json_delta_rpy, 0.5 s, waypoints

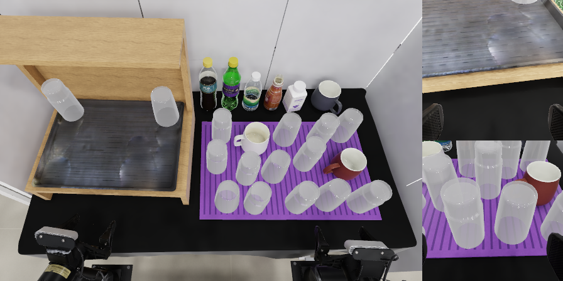R 97 -313 192, 87 -3 -49, -4 -100 -1, 101. L 126 286 189, 84 -14 -53, -18 -98 -1, 88. Camera -1 -5 865, 46 0 -89, -1 -100 -1

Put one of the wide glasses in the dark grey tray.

{"left": {"position": {"x": 42.1, "y": -146.5, "z": -11.3}, "rotation": {"roll": 0.6, "pitch": 7.6, "yaw": -35.9}, "grip": 0.87}}
